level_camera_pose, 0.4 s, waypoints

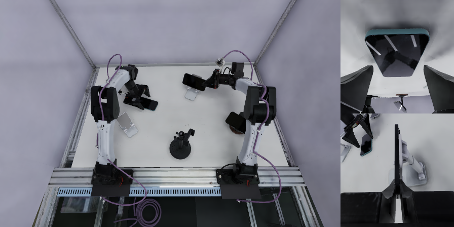R 185 745 636, -91 23 35, 41 46 79, 7. L -176 825 565, 17 98 -4, 35 -2 94, 90. Camera 847, -2 87 50, 100 2 0
R546686409409523535541546579007 L456706391517598496535498594090

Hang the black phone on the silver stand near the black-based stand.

R546688407409523534541545579000 L456708391517598495534499594090
